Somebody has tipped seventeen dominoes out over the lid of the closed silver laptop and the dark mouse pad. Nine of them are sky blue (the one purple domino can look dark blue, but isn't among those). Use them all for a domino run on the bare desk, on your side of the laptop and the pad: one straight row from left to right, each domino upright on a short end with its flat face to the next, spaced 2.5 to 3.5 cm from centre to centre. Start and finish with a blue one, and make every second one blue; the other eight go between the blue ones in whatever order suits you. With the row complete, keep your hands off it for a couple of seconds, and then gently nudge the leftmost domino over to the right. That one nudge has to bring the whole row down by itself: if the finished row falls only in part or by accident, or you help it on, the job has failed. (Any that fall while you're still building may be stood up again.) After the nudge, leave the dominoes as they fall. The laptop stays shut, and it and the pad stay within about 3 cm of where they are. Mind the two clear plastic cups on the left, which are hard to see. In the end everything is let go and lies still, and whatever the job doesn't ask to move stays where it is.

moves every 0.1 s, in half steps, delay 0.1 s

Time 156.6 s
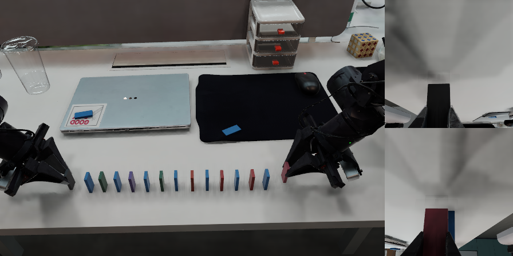C543 R546622345441581499502500400020 L437623343559580500500500600020

R499502490494500500490 L502498498
R499502490494500500490 L502498498
R499502490494500500490 L502498498
R499502490494500500490 L502498498
R501502492
R500502494
hold
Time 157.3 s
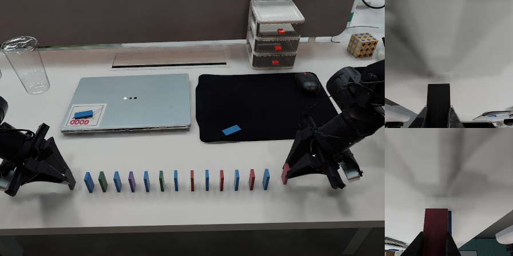C543 R546622344441581498502499400020 L438623343560580500500500600020

hold
R496506496 L504504498
R492510495 L506508498
R490512495 L508510499
R492512497 L508510501
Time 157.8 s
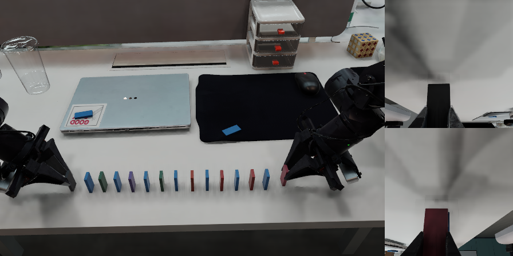C543 R545623343441581497502498400020 L438624342560580500499501600020

R494510498 L506508502
R496508498 L506506502
R498506500 L504504500
R500504500 L502504500
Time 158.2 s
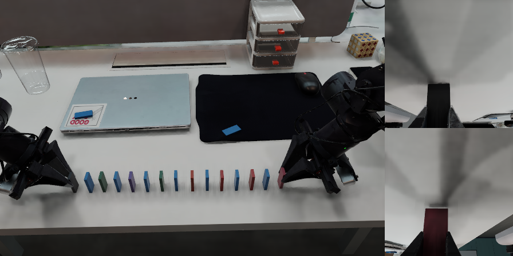C543 R544624343441581497502498400020 L439625342560580500499501600020

hold
hold
hold
hold
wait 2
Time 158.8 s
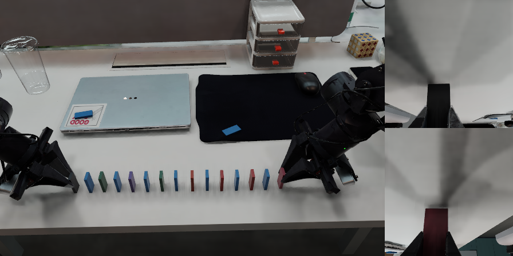C543 R544624343441581497502498400020 L439625343560580500499500600020

hold
hold
R500502500500500500518 L500500500500500502518
R500502500500500500518 L500500500500500502518
R500500500500500500514 L500500500500500502514
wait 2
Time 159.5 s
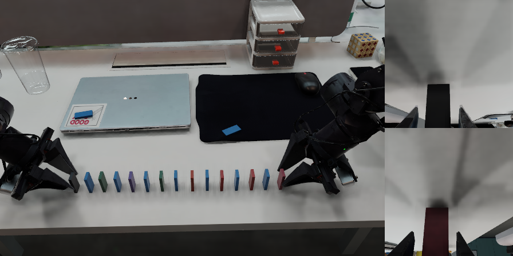C543 R544624343441581497502498400036 L439625343560580500499500600036

hold
hold
R502496500 L494494500
R506490500 L492488499
R510482501502498494500 L490482501508508501500
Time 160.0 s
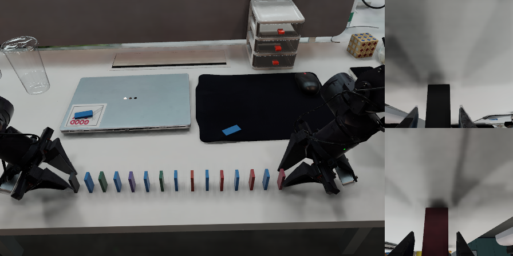C543 R545624343441581497502497400036 L439625343560580500499500600036

R512476503505496488500 L486478501514514503500
R514472505509494483500 L482474503524524504500
R512472503510492479500 L482472505530530506500
R510470505510490475500 L479472508532534506500
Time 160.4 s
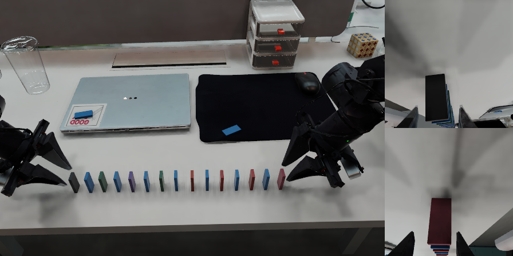C543 R547619344451587499505502400036 L436620344558582504514485598036

R507470509510490475500 L481472511534534507500
R503472512510490475505 L479474512534534507500
R499472514510490475505 L481474515534534507500
R495476516510490473505 L480476521534534507500
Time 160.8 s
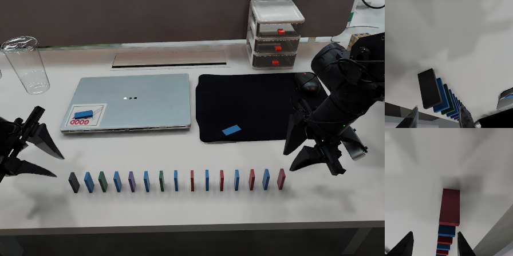C543 R546613347465594503513508401040 L432615346556583509534467588036

R493484518508492473500 L482476521534534507500
R489488519508492473500 L482478525534534507505
R486488521510494475500 L484480525534534505505
R484490521510494475505 L486482529534534505500
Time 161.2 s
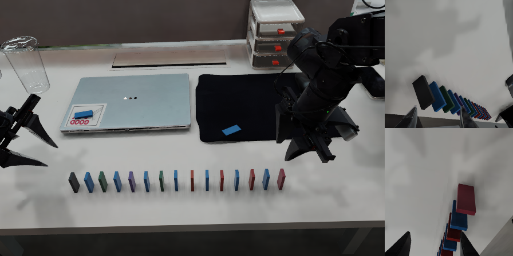C543 R543611350478597506520511403042 L429612350554583514550454574040

R484492521510494473505 L486484529534534505500
R486496521510492473500 L488486531534534505500
R486496521510492473500 L488488531536534505500
R486498521510494473500 L489490533536536505500
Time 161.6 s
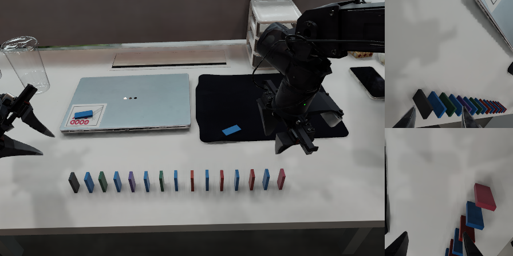C543 R538610355495599512529513405046 L426609356555581520566443549041

R484498521512494473500 L489490537536534505500
R484498523512492473500 L489490537536534505500
R484498523512492473500 L489492537538534505500
R484498523512492473500 L489494539538534505500
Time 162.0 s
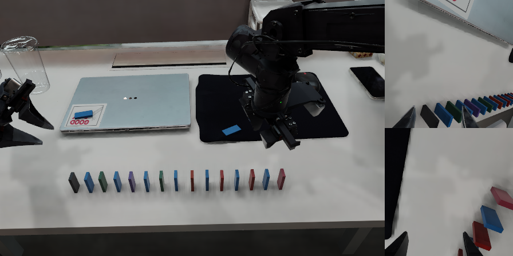C543 R534610358507598518535514408046 L425608361556579524575439525041

R486500521510494471500 L491494539538534505500
R486500523512494471500 L491494539538534505500
R486502521512494471500 L493494540538534505500
R486500523512492473500 L493496540538534505500
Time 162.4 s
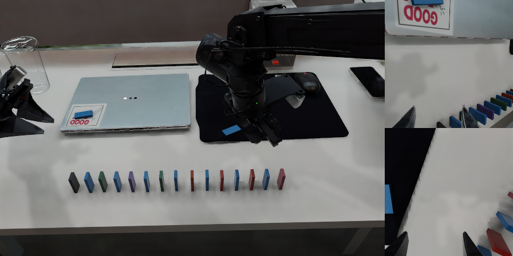C543 R529611362522594525543514411046 L423608367559576528579439497041

R488500523512492473500 L495498540538536505500
R488500523512492471500 L495500538538536505500
R488502523512492471500 L497500538538534505500
R488502523512492471500 L497500536536534505500
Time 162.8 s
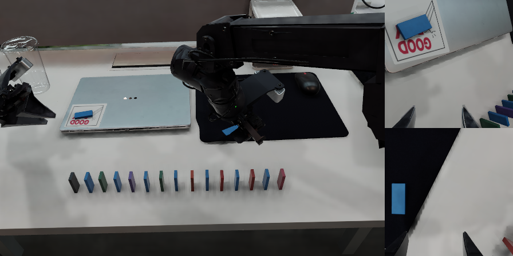C543 R524613367535588533551512415046 L421609375563572531577447465041

R488500523514492471500 L497500538538534505500
R488502523514492471500 L501502536536534503500
R488502523512492471500 L503502536536534503500
R490504523512492471500 L505504535536536503500
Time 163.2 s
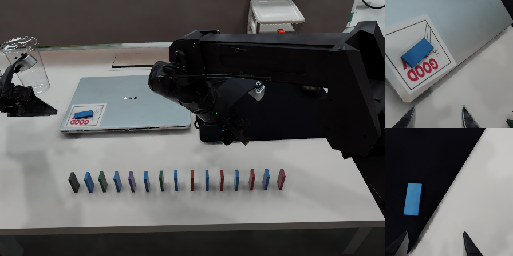C543 R520616371546579541557509418046 L420611381566568532570460440041

R492504521512492471500 L506506533538536503500
R490504521514490471500 L508510531538534503500
R492504523514490469500 L508510531538534503500
R494506524514490471500 L510510529536532503500
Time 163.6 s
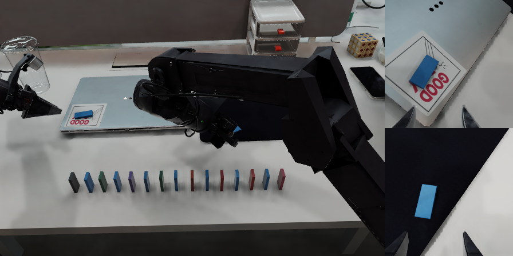C543 R517619374554569548562506422046 L421614387570564532558475422041

R499506520512492473500 L510510523532530502500
R501498514507494482500 L509504515522520500500
R503496512507496484500 L509504511518516499500
R503496514507496484500 L509504513518516499500
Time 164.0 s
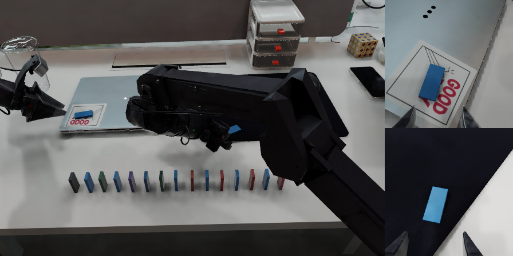C543 R516621377560561553565502424046 L422617390573561530546489412041

R505498510507496484500 L507504511516514499500
R505500508507496486500 L507504509514512497500
R503498510507494486500 L509504509514512497500
R503498508507496488500 L510502507510508497500
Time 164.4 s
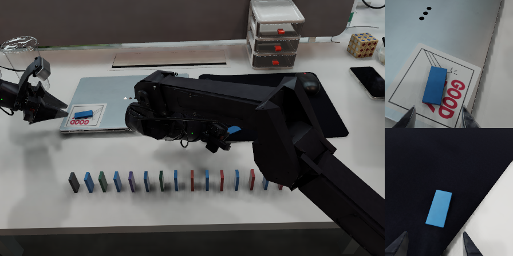C543 R516623377562556555566499425046 L422619391574560529540495408041

R503496508507496492500 L508500505510506497500
R505494508507496492500 L508500507510506497500
R503492508504496494500 L506500506508506497500
R503486508504498494500 L506498504506504496500
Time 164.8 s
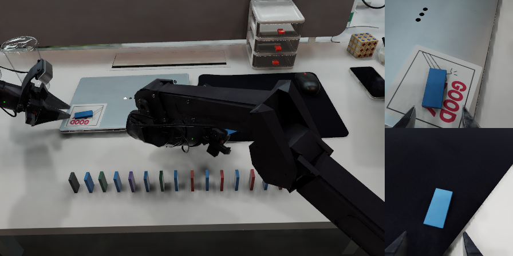C543 R517625378563554556567498426046 L423620391575560529537498407041

R503484508504498494500 L506496502504502496500
R506486506504498494500 L506494502
R506490504502498494500 L504492504
R506490504 L502492504
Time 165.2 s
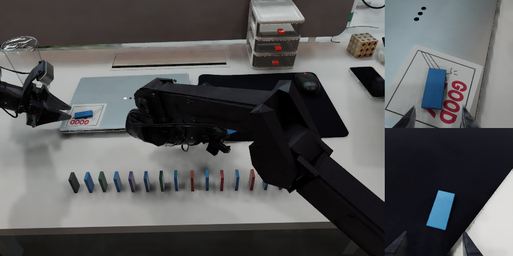C543 R516625378563554556567498426046 L424620391575560528536498407041

R504488504 L502492504
R504488506 L502492504
R504488506 L504494502
R504490504 L504494502
R506492504502498494500 L504494502
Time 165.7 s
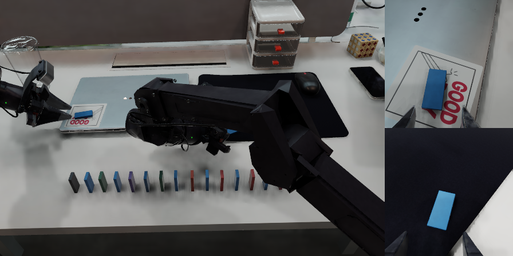C543 R516624378563554556567499426046 L424621391575560528536498407041

R506490504502498494500 L502492504
R506490504 L502492504
R504490504 L502490504
R504490504 L502490504
R504490504 L502492504
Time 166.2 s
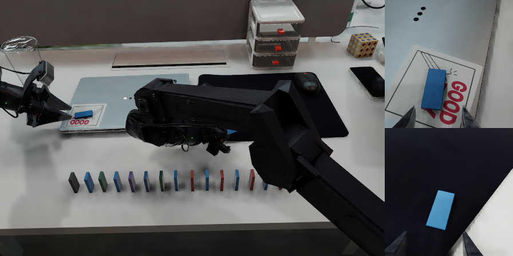C543 R516625378563554556567499426046 L424620391575560528536499407041

R504490504 L504492502
R506490504 L504492502
R504490504 L504494502
R502490504 L502492504
R502488504 L502492504
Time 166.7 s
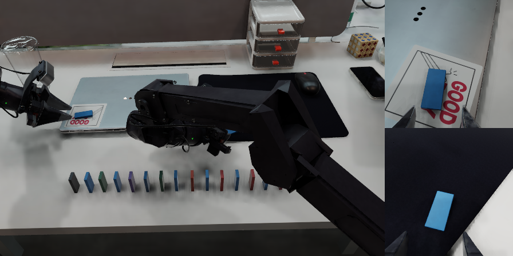C543 R516625378563553557568498426046 L424620391575560528536499407041

R504490504 L502492504
R504492504 L504492502
R504492504 L504492502
R504490504 L502492502
R504492504 L502492504
R504492504 L502492504
R511502511 L510502507
R521512520 L517512511
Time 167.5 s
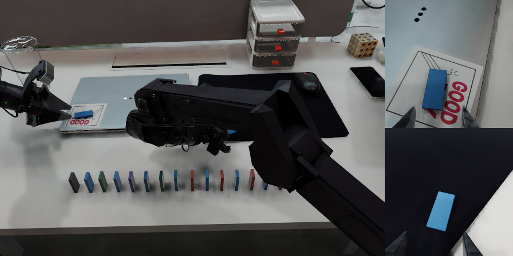C543 R517626378563553557568497427046 L424621391575560528536499407041

R524516526 L523518516
R524512530 L527520518
R520508528 L521518514
R514508521 L515514511
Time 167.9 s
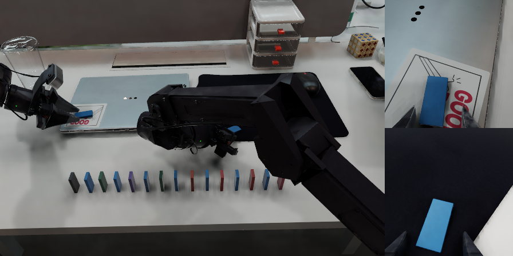C543 R522630383564551558568498427046 L428625393575559528535499406041

R509508511 L507508509
R506508504 L506508506
R504508500496502504495 L504508504500500498495
R504508500496502504495 L502508502500502500495
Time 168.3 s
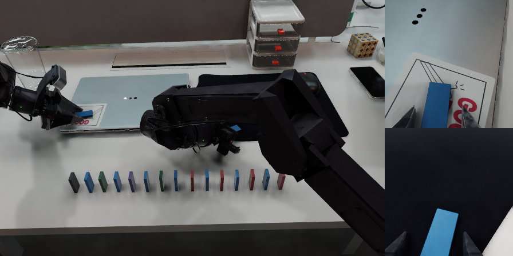C543 R522630384563550559569499427045 L429625395576558529536500407039

R504508498496502504494 L502506500500502500494
R506508498494502502494 L502508498498500500494
R506508496494502502494 L502508498498500500494
R506508496494502502494 L500506498498500500494
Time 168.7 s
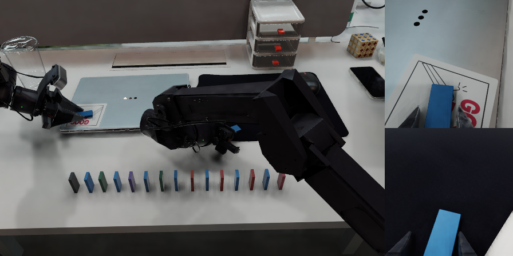C543 R522630385563550559568500427037 L429625395577557530536501407031

R504508496494502502494 L500506496498500502494
R504508496494502502494 L500508496498500502494
R504508496494502502494 L498508498498500502494
R504508496494502500494 L498508498498500502494
